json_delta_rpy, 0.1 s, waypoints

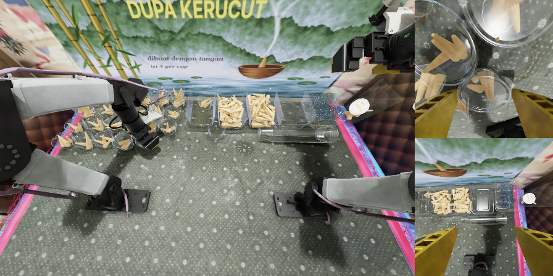R 275 -356 317, 50 -1 -86, -2 -100 0, 94. L 220 264 46, -2 0 -100, -59 -80 1, 84. Camera -82 5 557, 52 2 -85, 3 -100 -1

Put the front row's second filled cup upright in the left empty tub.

{"right": {"position": {"x": 0.0, "y": 0.0, "z": 0.1}}, "left": {"position": {"x": 1.2, "y": 0.2, "z": -0.4}, "rotation": {"roll": -0.2, "pitch": -0.1, "yaw": 0.0}, "grip": 0.83}}
